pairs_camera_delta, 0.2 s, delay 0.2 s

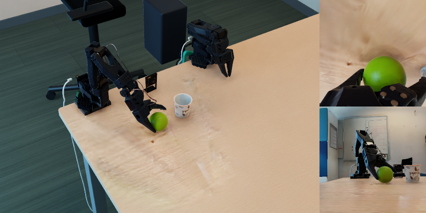R -12 62 1369, 50 80 33, 52 -58 63, 79. Camera 998, 0 -74 -68

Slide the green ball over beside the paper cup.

position x=-3 y=-21 z=-25 rotation rx=-0.1 ry=-0.1 rz=+0.0 grip=+1
